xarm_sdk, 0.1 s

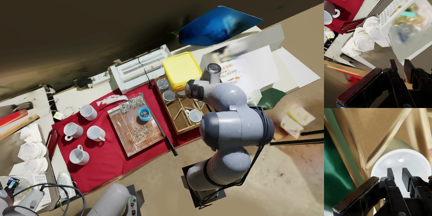R 464 -414 78, 1 0 -100, 23 97 0, 21. L 184 526 458, 33 38 -86, -77 64 -1, 20. Camera 61 -20 1200, 33 -11 -94, -31 -95 0
right.set_servo_cartesian([464.0, -414.0, 78.3, 179.8, 0.8, 166.7])
right.set_gripper_position(201)
left.set_servo_cartesian([184.3, 526.4, 457.7, -179.6, 30.3, -129.8])
left.set_gripper_position(191)

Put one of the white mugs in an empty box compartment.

right.set_servo_cartesian([458.4, -396.9, 131.4, 179.9, 0.4, 171.2])
right.set_gripper_position(196)
left.set_servo_cartesian([184.3, 526.4, 457.6, -179.6, 30.3, -129.8])
left.set_gripper_position(193)
